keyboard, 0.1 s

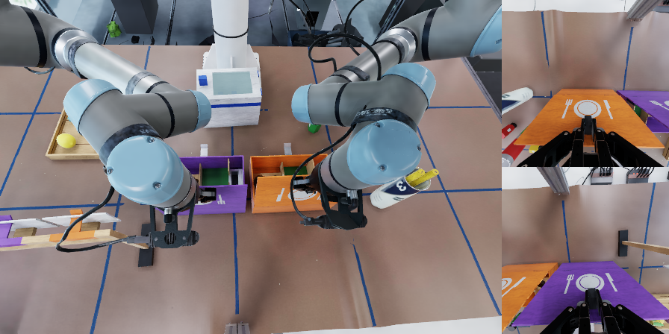R -116 548 171, -1 98 19, -100 0 -4, 17. L 180 545 207, -1 98 20, -100 0 -5, 17. Camera 793, 4 90 43, 100 -5 0

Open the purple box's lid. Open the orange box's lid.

R> f1 s4 i1 x17 L> d1 f1 s4 i1 x17
